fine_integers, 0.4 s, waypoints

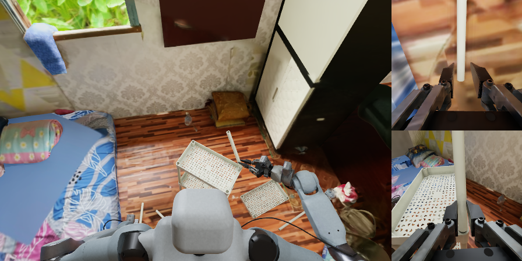R 384 -212 606, 47 81 -35, 86 -51 0, 14. L 130 361 56, 7 0 -100, 2 -100 0, 24. Camera -101 27 1624, 55 -2 -84, 0 -100 2
38414,-21248,60576,-19082,-10929,-13225,1415,13023,36135,5600,-31391,-346,-1153,2431

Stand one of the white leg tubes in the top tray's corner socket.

38244,-21481,59984,-18195,-10479,-14042,0,13033,36134,5609,-31387,-342,-1156,2546
